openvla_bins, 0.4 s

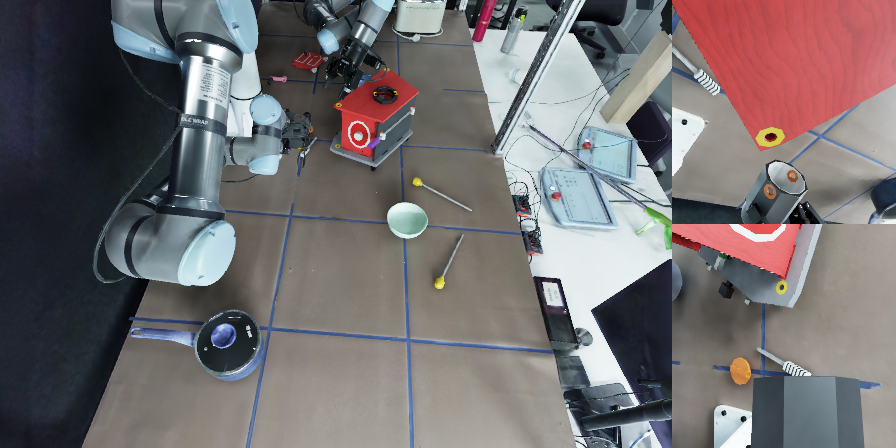R -160 -291 1209, 6 -1 100, -8 100 2, 66. L -11 -423 1167, -49 81 33, 54 58 -61, 88. Camera 1024, 1 -57 -82

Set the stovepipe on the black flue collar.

143 117 125 141 134 86 74 126 130 129 126 124 129 255
